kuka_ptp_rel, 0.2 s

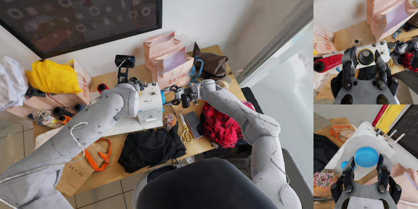R joints -26 -49 12 -57 -84 -31 -64, 493 -101 229, 12 99 0, 85 -10 52, 68. L joints -11 -62 -10 -97 7 48 -63, 537 24 393, 61 -22 -76, -34 -94 0, 47. Camera 213 23 1015, 30 -10 -95, -29 -96 0

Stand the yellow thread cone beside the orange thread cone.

R: PTP_REL {A1 -0.10, A2 0.02, A3 0.18, A4 -0.09, A5 -10.15, A6 20.97, A7 -2.86}
R: GRIP(27.4)
L: GRIP(1.5)
